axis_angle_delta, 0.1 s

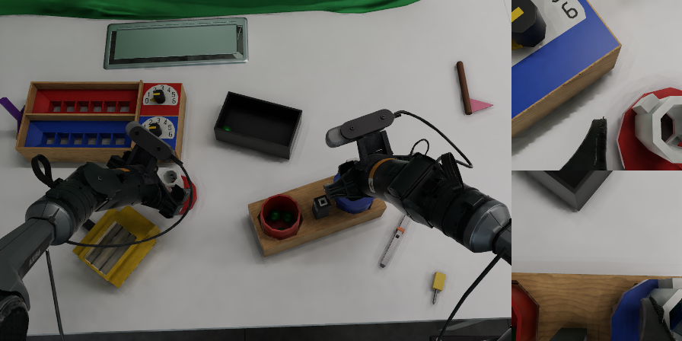R 292 -129 125, 47 15 -87, 31 -95 0, 32. L 317 185 58, 40 -33 -86, -64 -77 0, 76. Camera -13 15 858, 39 2 -92, -4 -100 -4

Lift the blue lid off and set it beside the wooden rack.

right gripper: 1.9
left position: -0.3 0.2 0.6; gripper: 8.2
